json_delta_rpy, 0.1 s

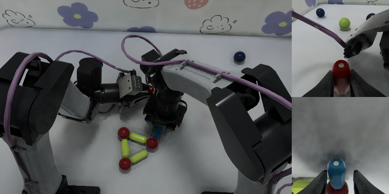R 199 -21 21, -39 12 -91, -32 -95 2, 31. L 302 13 41, 18 -95 -27, -98 -19 -1, 18. Camera 48 1 721, 33 3 -94, 4 -100 -2

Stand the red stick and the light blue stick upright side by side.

{"right": {"grip": 0.34}, "left": {"position": {"x": 0.1, "y": 0.4, "z": 0.4}, "rotation": {"roll": -0.2, "pitch": 0.0, "yaw": -0.1}, "grip": 0.00}}
